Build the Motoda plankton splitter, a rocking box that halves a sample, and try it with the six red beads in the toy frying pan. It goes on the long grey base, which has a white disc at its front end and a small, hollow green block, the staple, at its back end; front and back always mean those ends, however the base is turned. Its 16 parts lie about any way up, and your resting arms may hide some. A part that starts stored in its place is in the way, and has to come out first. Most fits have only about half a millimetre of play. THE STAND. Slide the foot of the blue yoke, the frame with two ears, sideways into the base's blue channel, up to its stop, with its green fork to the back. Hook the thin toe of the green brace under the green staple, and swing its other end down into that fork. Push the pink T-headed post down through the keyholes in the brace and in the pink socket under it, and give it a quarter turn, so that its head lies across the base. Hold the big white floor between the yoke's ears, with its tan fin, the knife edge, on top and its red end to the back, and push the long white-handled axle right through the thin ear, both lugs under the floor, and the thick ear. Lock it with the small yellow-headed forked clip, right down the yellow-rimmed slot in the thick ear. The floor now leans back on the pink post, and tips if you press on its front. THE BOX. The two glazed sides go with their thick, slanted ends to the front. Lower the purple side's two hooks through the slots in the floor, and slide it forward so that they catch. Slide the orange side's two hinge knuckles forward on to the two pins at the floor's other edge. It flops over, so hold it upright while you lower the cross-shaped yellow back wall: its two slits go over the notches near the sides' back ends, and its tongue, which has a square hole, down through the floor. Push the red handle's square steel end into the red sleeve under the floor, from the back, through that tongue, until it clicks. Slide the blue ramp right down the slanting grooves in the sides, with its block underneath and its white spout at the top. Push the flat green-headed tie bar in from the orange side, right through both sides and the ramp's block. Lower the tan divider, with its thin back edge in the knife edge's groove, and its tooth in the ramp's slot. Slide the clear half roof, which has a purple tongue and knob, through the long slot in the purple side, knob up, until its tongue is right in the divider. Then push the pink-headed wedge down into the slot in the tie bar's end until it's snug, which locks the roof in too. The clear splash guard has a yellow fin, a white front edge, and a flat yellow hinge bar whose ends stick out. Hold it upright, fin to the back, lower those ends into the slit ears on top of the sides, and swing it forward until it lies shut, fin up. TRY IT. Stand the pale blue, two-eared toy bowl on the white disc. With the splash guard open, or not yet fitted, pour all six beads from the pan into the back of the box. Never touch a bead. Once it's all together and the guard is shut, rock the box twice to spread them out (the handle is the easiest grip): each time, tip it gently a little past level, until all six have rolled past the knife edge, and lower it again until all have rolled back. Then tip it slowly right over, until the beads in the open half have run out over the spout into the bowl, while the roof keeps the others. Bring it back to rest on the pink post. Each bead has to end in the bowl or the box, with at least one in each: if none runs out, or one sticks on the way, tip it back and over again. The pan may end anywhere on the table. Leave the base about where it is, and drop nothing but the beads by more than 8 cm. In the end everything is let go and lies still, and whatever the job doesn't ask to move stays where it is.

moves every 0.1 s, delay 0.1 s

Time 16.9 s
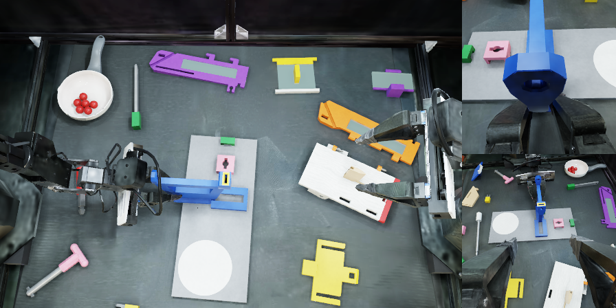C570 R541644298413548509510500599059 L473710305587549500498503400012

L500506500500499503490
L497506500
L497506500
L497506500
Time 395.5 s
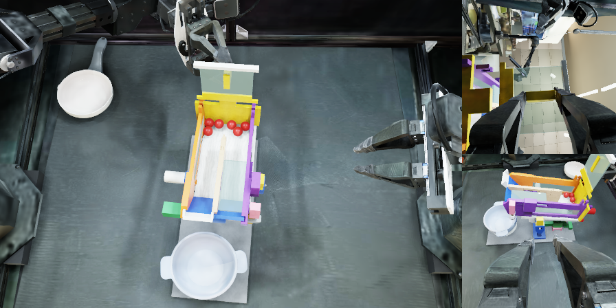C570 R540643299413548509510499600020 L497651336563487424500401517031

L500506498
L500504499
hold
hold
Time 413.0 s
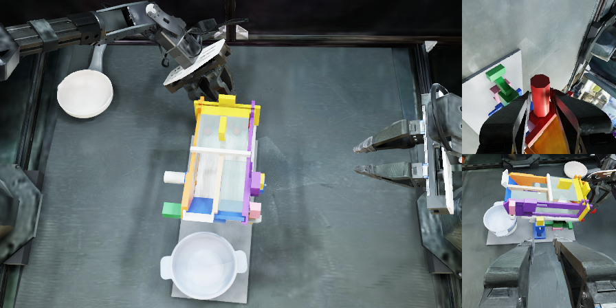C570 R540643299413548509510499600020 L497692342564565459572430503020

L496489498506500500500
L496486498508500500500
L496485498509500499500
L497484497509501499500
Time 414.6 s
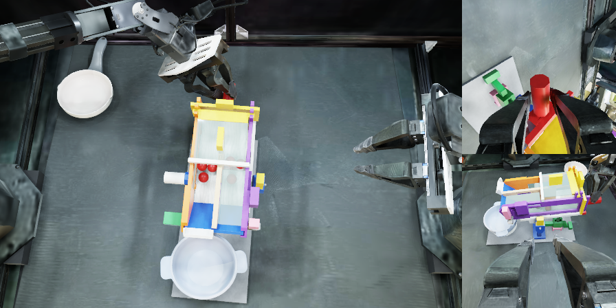C570 R540643299413548509510499600020 L497681342566572477570430484020

L502495500
L501495500
L501496499
L500497500
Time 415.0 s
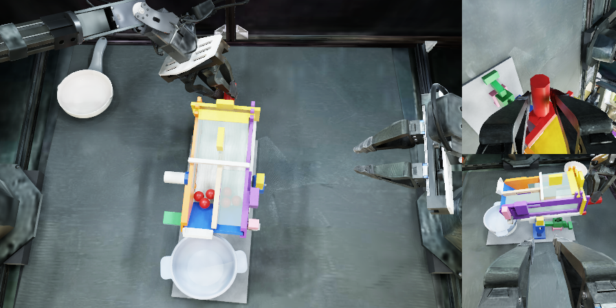C570 R540643299413548509510499600020 L497681342566571477570430484020

L500497499
hold
hold
hold
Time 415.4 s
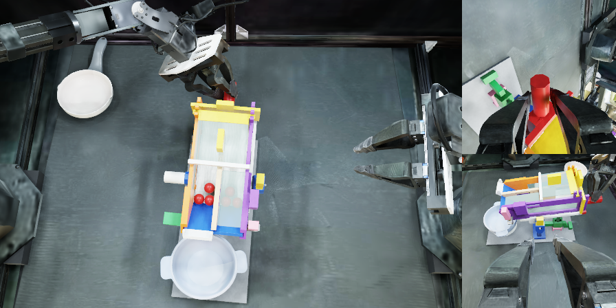C570 R540643299413548509510499600020 L498680342566571477569430483020

hold
hold
hold
hold
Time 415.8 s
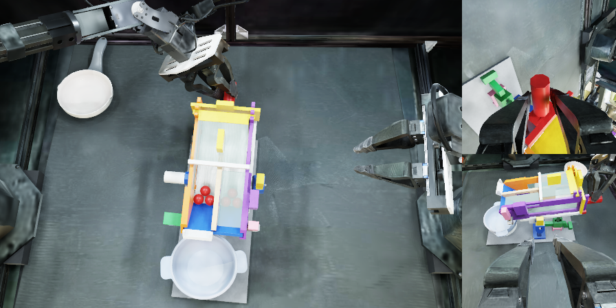C570 R540643299413548509510499600020 L498680342567571477569430483020

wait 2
L498501504
L496500508499499500500
L495505508496498501500
L495510509492498501500
L496514509490498501500
L497519509489498502500
L497520507489499502500
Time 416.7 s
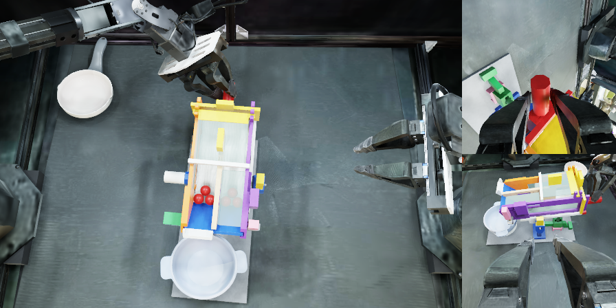C570 R540643299413548509510499600020 L497681342566569472569429489020

L497520507489499502500
L497520506489499502500
L497520506489498502500
L497519505490499501500
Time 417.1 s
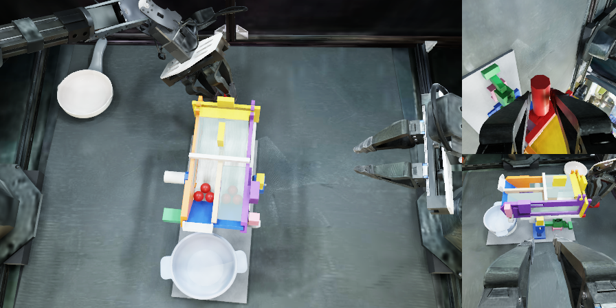C570 R540643299413548509510499600020 L497686342565567464570429497020

L497518505490499501500
L499513502493499501500
L502509498497500501500
L502506498
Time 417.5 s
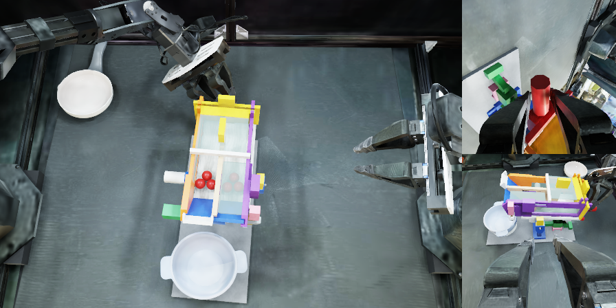C570 R540643299413548509510499600020 L497690342565564459571430503020

L501506501
L501505500
L501505500
L500505501
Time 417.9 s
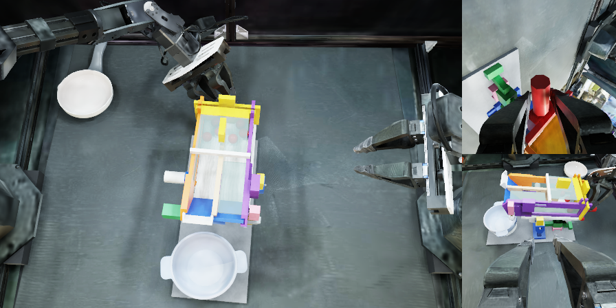C570 R540643299413548509510499600020 L497690342565564459571430503020

L500505501
L500504500
L500503501
L500501501
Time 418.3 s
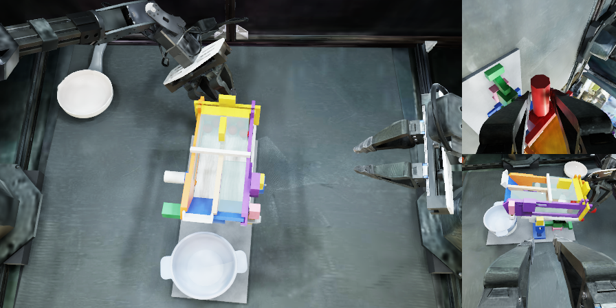C570 R540643299413548509510499600020 L498691342565564458571430503020

hold
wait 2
L496501499499500501500
L493502497499499502500
L494499497502499502500
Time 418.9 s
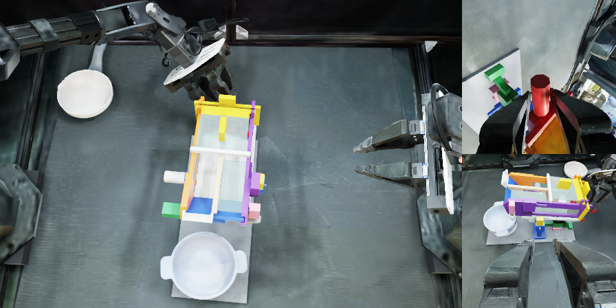C570 R540643299413548509510499600020 L498691342564564458571430503020

L495494497506500501500
L495488499508500500500
L496486498509500500500
L495486498510500500500
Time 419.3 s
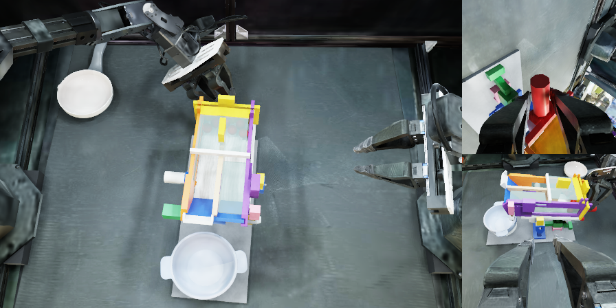C570 R540643299413548509510499600020 L497690342565566462571430500020

L496485497510501500500
L496485497510501500500
L496486497510500500500
L495487496510500500500
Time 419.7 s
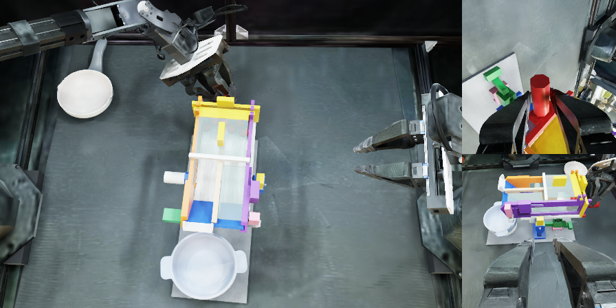C570 R540643299413548509510499600020 L497685342565569470571430492020

L495487496510500500500
L499490498507501499500
L503493500504501499500
L502496500
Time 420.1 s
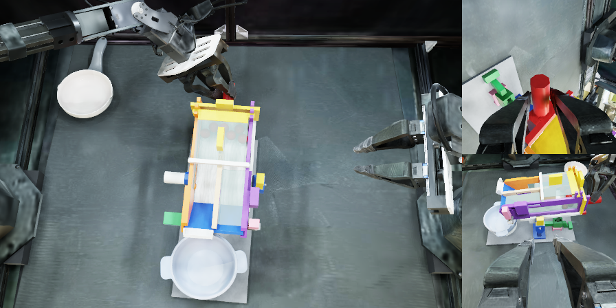C570 R540643299413548509510499600020 L497681342566571476570430485020

L501496500
L501498499
L500498500
L500498500
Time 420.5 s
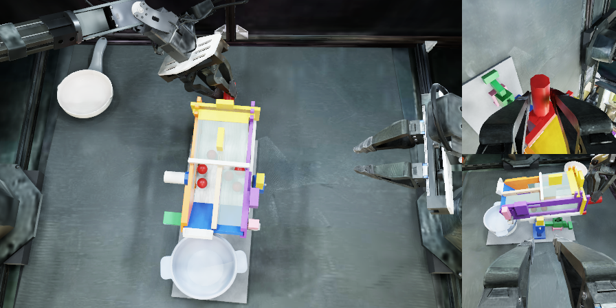C570 R540643299413548509510499600020 L497681342566571477570430484020

L500498500
L500498500
L500497500
L501497500
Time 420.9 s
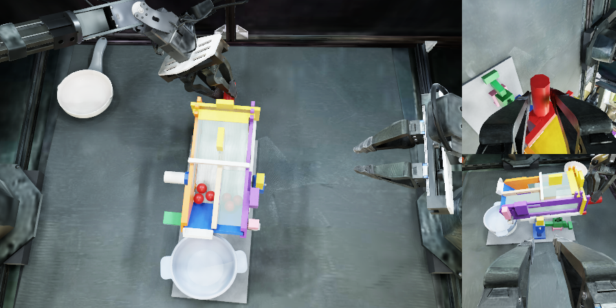C570 R540643299413548509510499600020 L497681342566571477570430484020

L500498500
hold
hold
hold
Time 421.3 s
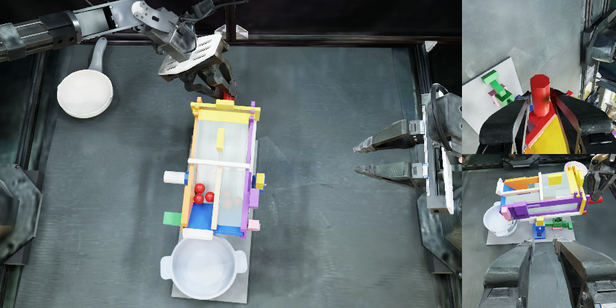C570 R540643299413548509510499600020 L497680342566571477569430483020

hold
hold
hold
hold
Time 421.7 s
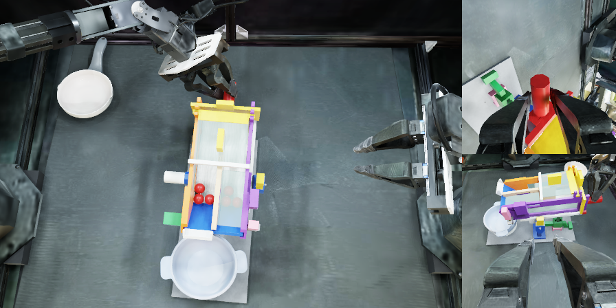C570 R540643299413548509510499600020 L497680342566571477569430483020

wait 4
L498500504
L495501508499499500500
L496505507496499501500
L496511507493499501500
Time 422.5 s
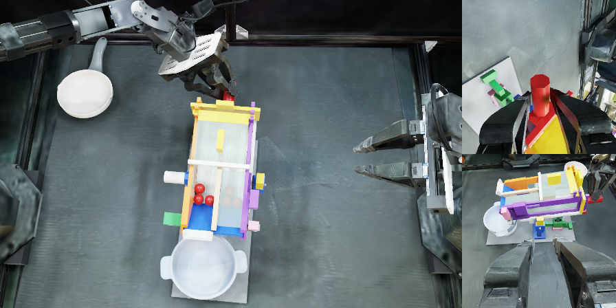C570 R540643299413548509510499600020 L497680342567571477569430484020

L497515508491499501500
L498519508490499502500
L498519507490499502500
L498519507490500501500
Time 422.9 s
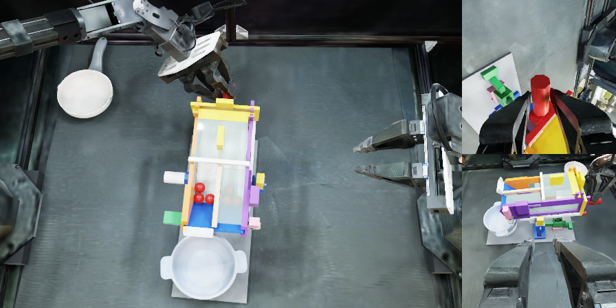C570 R540643299413548509510499600020 L497683342566569470570429492020

L498519506490500501500
L498518506490500501500
L499517505491500501500
L498518505491500501500
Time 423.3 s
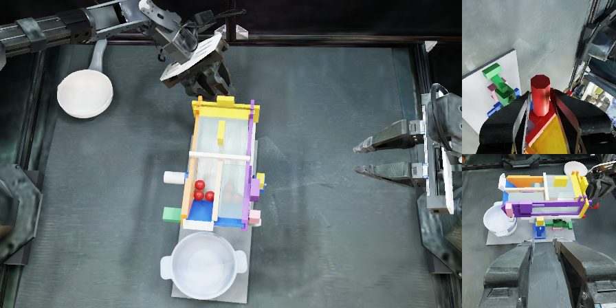C570 R540643299413548509510499600020 L497688342566565462571429500020

L500513501494500501500
L503509497498501501500
L503505499
L502505500
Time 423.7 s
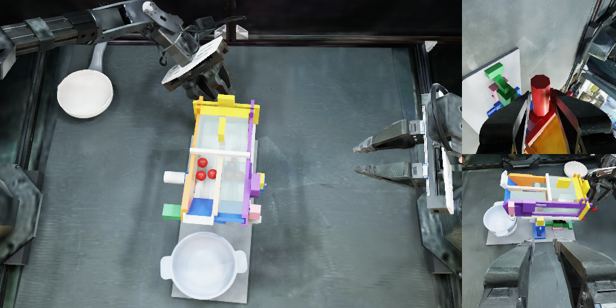C570 R540643299413548509510499600020 L497690342565564459571430504020

L501505500
L502504500
L502504500
L502504500
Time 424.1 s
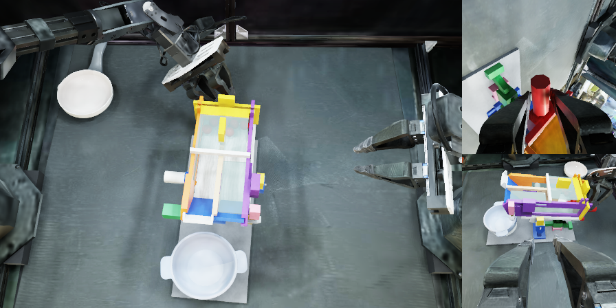C570 R540643299413548509510499600020 L497690342565564459571430504020

L501504500
L500502499
hold
hold
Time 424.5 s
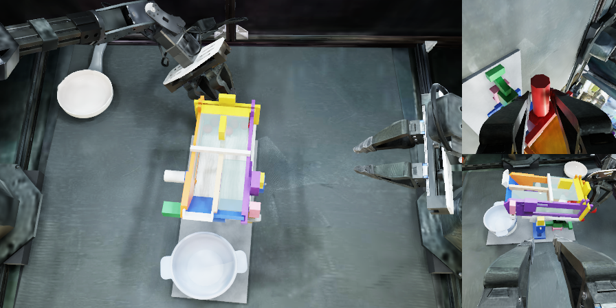C570 R540643299413548509510499600020 L497691342565564459571430504020

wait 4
L496502498499500501500
L493503496499500502500
L494499497502500501500
L494493498506500501500
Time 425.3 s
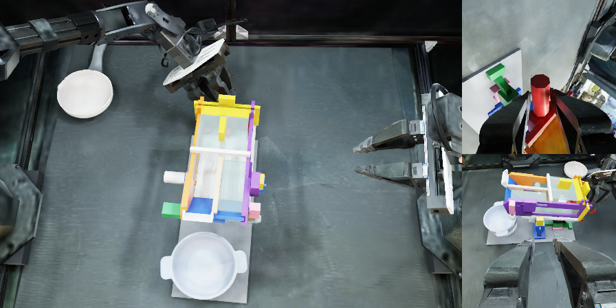C570 R540643299413548509510499600020 L497692342564564458572430504020

L495487499509500500500
L496484499511500500500
L496484498511500500500
L496483498511500500500
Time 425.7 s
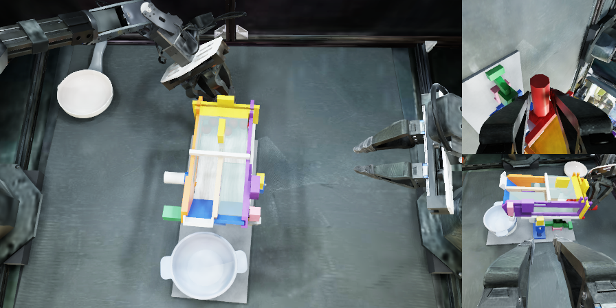C570 R540643299413548509510499600020 L497688342565568465571430497020

L496484497511501499500
L496484496511501499500
L496483496511500499500
L496484496511500500500
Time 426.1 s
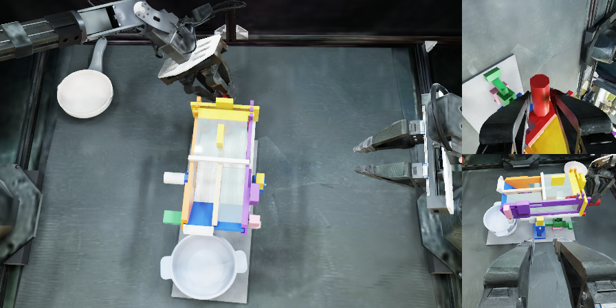C570 R540643299413548509510499600020 L497683342566571474570430488020

L496483495512500500500
L497482494514501499500
L496480493516501499500
L496479492517501499500
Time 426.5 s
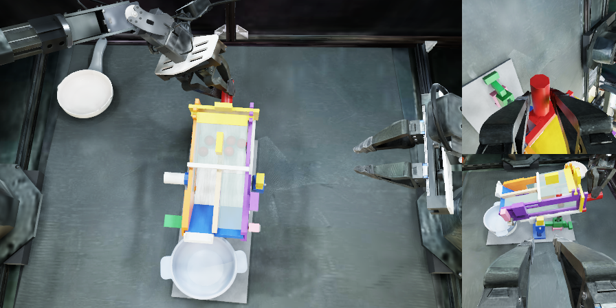C570 R540643299413548509510499600020 L497677341567573485569432478020

L496479491517500499500
L496480490517500499500
L496482491516500499500
L496485490515501500500
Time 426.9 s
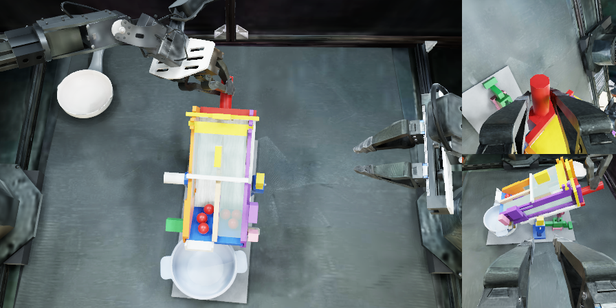C570 R540643299413548509510499600020 L496669338568573499568436465020

L496487491514501500500
L495489491514501500500
L496491491513501500500
L496492492512501500500
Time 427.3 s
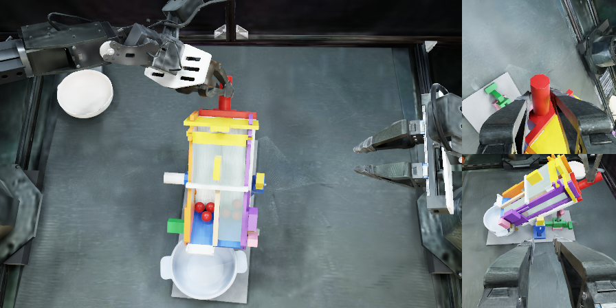C570 R540643299413548509510499600020 L496663335570571511567441455020

L496495494510500500500
L496496494509500500500
L496498496507500501500
L497499498506500501500
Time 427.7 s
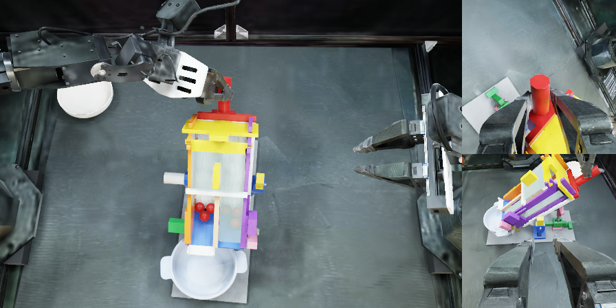C570 R540643299413548509510499600020 L496660333571569518566445449020

L496501498504500501500
L496502499504500501500
L496502499504500501500
L497503499505500501500
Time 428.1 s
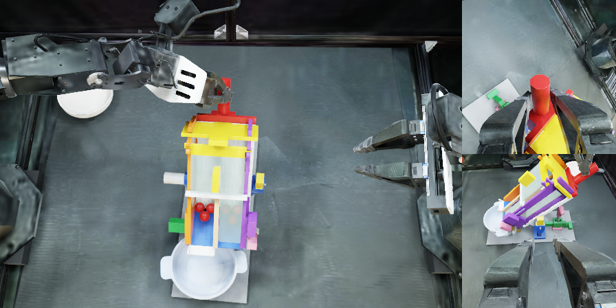C570 R540643299413548509510499600020 L496658332571568521566448446020

L497502499505500501500
L496502499504500501500
L496501499504500501500
L496502499504500501500
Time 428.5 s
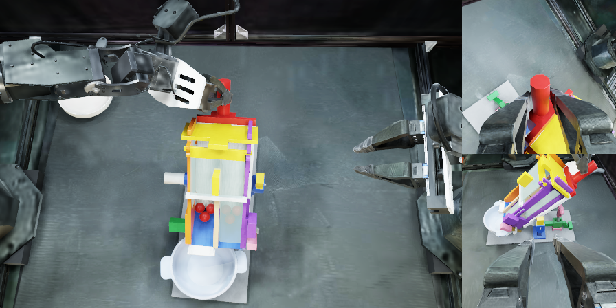C570 R540643299413548509510499600020 L495657330571566524566450444020

L497502499504500501500
L497503499504500501500
L497502499505500501500
L497502499504500501500
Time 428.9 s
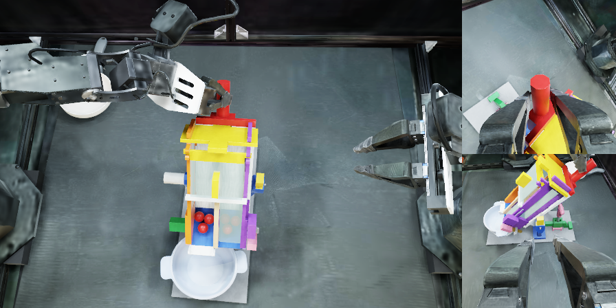C570 R540643299413548509510499600020 L495656329571565526566451442020

L497502499504500501500
L497502499504500501500
L496502499504500501500
L496503500504500501500
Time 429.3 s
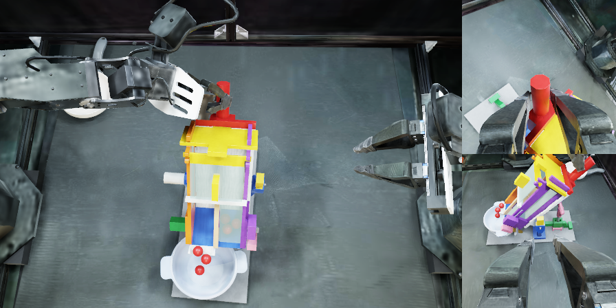C570 R540643299413548509510499600020 L495655328571564528565453440020

L496503500504499502500
L495503500504499502500
L496504500505500502500
L496504501505500502500
